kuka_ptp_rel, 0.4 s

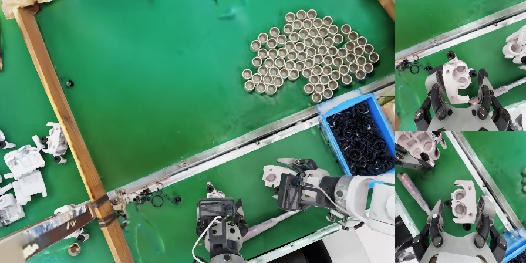R joints -29 -50 -12 -100 -33 11 20, 358 0 57, 34 61 -71, 88 -48 1, 78. L joints 93 -59 -54 -113 69 25 -44, 344 149 55, 61 -17 -77, -27 -96 0, 74. Camera 488 143 820, 5 0 -100, -33 -94 -1

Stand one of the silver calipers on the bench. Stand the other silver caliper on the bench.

R: PTP_REL {A1 -0.57, A2 0.13, A3 -0.26, A4 0.06, A5 -0.48, A6 0.20, A7 -0.55}
R: GRIP(37.4)
L: PTP_REL {A1 0.75, A2 -0.14, A3 0.39, A4 0.22, A5 0.36, A6 0.24, A7 0.83}
L: GRIP(33.3)
